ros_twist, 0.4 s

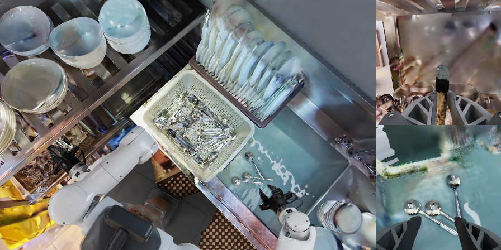R 352 -427 182, 38 45 -81, 77 -64 0, 41. L 91 504 267, 20 97 -12, 98 -20 -1, 10. Camera 233 -88 1367, 19 9 -98, 45 -89 0

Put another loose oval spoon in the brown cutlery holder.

right_twist: {linear: {x: 0.000, y: 0.000, z: 0.000}, angular: {x: 0.00, y: 0.00, z: 0.00}}
right_gripper: {position: 0.040}
left_twist: {linear: {x: 0.015, y: 0.054, z: -0.079}, angular: {x: -0.50, y: 0.17, z: 0.10}}
left_gripper: {position: 0.000}
